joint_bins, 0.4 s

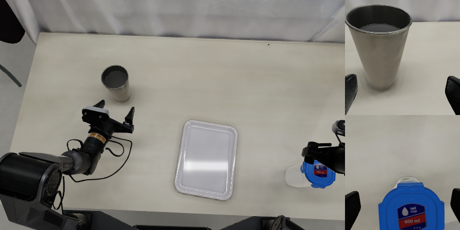R joints -32 63 -49 6 65 -19, 200 -394 205, 27 -5 -96, -24 -97 -2, 98. L joints -11 103 -19 5 -57 -7, 361 207 114, 89 -24 -40, -23 -97 6, 98. Camera 52 18 912, 34 1 -94, 3 -100 0

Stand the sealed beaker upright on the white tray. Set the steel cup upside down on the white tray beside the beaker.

117 117 135 132 131 117 255 131 134 127 126 116 132 255
